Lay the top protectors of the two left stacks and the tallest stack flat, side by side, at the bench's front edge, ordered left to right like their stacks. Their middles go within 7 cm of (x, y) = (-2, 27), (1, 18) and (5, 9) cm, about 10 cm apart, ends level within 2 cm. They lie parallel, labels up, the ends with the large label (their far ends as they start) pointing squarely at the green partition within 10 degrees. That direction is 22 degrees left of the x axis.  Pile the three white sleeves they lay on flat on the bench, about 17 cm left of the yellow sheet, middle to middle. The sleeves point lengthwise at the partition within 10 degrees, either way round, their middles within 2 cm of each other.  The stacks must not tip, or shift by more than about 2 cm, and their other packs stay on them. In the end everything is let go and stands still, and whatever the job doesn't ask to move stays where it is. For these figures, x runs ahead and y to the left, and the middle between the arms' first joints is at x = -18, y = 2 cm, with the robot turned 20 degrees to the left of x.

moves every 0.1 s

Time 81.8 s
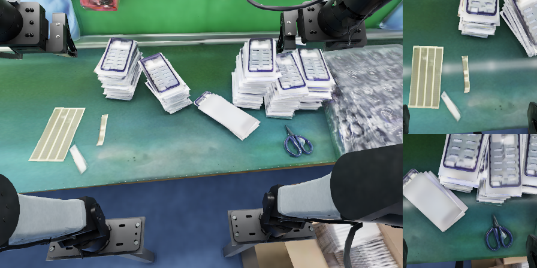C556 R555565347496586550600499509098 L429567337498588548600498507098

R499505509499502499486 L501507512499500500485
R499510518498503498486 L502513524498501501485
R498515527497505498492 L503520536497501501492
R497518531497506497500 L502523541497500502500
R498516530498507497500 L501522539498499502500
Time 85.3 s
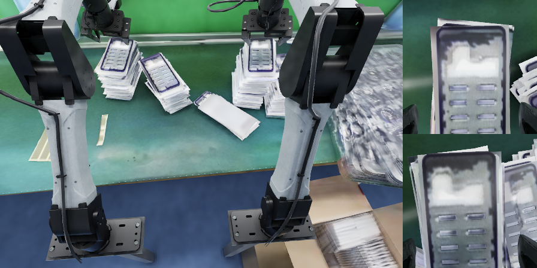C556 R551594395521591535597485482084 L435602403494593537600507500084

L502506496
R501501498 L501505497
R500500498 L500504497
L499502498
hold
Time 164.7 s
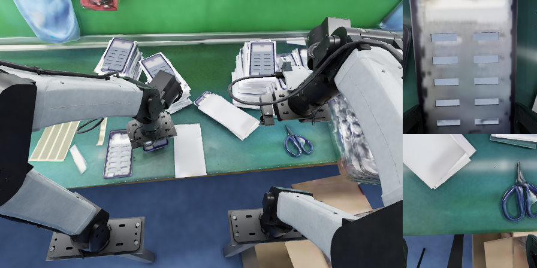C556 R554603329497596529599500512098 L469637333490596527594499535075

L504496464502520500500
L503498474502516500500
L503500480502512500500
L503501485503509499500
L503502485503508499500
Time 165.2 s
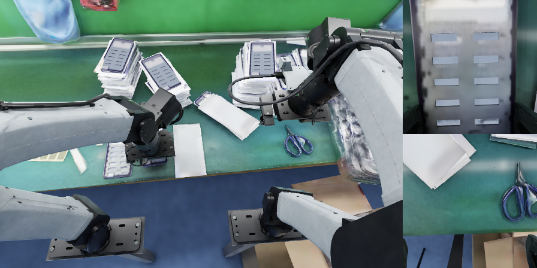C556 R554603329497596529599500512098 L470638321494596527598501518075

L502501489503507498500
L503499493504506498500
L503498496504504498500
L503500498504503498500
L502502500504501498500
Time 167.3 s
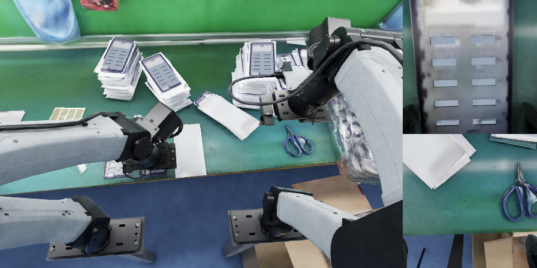C556 R554603329497596529599500512098 L471639317497595530599499512088

L514470506502500498510
L526473509501500497510
L523485506499500498506
L524495509498498499500
L526500512498498498500
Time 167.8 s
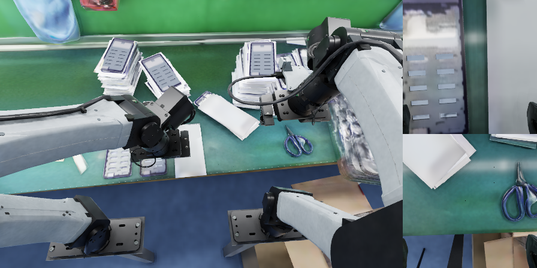C556 R554603329497596529599500512098 L480631321502595532599494510098

L528500514499498498500
L528498516500498497500
L526497516501498496500
L525498515501498496500
L522499512501499496500
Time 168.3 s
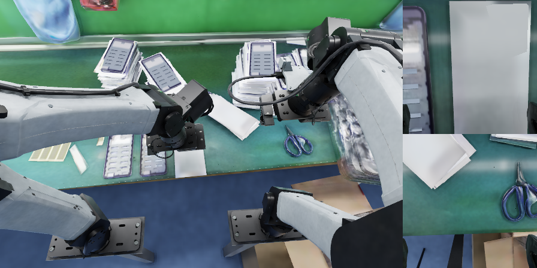C556 R554603329497596529599500512098 L489631326504595532599492511098

L519500510500499497500
L515500508
L513501507
L512502506
L512503506
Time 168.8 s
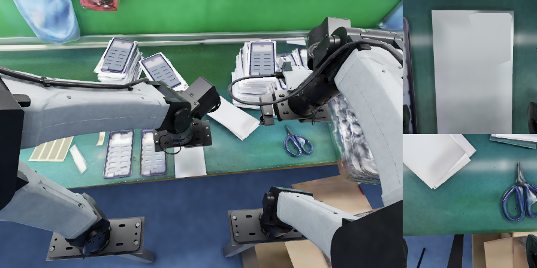C556 R554603329497596529599500512098 L493631329504594533599491511098

L513503506
L513503506
L511502504
L508502503
L506501502
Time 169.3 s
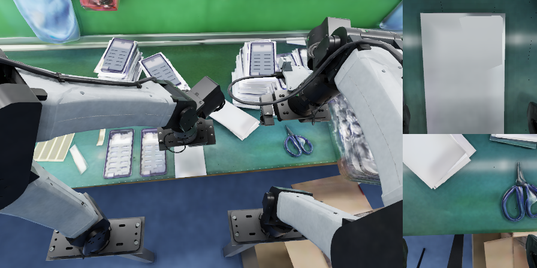C556 R554603329497596529599500512098 L495631330505594533599491511098

L505501502
L505501502
L505501502
L505501501
L503501500
L502501500
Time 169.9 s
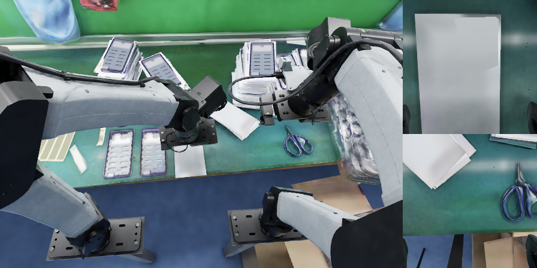C556 R554603329497596529599500512098 L497632330505594532599490512098

hold
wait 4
L500505499499500501500
L500511498497500503500
L499516497496500504500
L499516497496501504500
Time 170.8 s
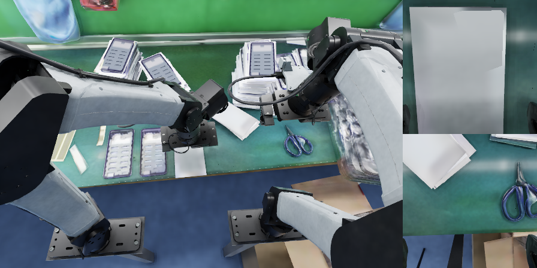C556 R554603329497596529599500512098 L497635330503596529599494512098

L499511497497501502500
L499508497497501502500
L498508497497501502500
L498509497497500503500
L497509497497500503500
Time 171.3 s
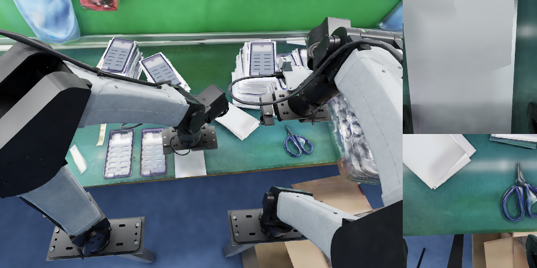C556 R554603329497596529599500512098 L497639329500597526599496512098

L497508497498500503500
L497506497
L497505498
L497504498
L497504497
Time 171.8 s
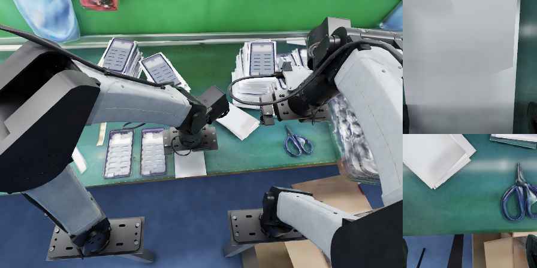C556 R554603329497596529599500512098 L497640330500597526599497512098

L496504497
L496503496
L496503496
L496503496
L495503497
L496503497
L497502498
L498501499
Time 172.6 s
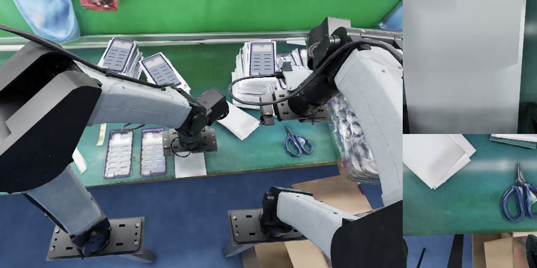C556 R554603329497596529599500512098 L496641329499597525599498512098

hold
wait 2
L498500500499500501481
L499500500499500501481
L499500500499500501489
L500500501499500500495
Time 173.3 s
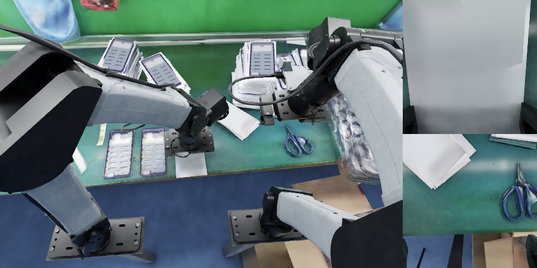C556 R554603329497596529599500512098 L496641328499597525599498512084

L500500501499500500495
L500499500499500500495
L500500500499501500505
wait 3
L503493501502501498500
L504486503504501496500
L497476502504501496500
L490467502504500496500
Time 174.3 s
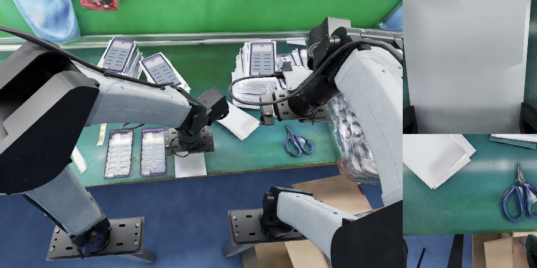C556 R554603329497596529599500512098 L496639328499597525599499511084

L477468502503500496500
L465476502503500497500
L458486499
L456492495
L458492497
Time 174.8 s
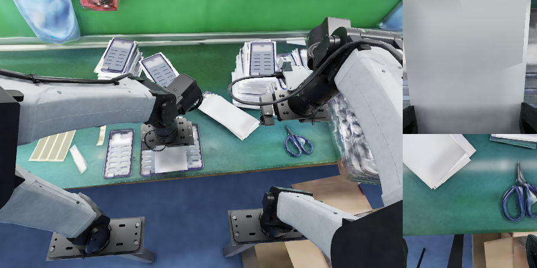C556 R554603329497596529599500512098 L480633328499597526599498514084

L460492499501503498500
L460493500502503498500
L461494500502504498500
L461495499502504498500
L461494501502505498500
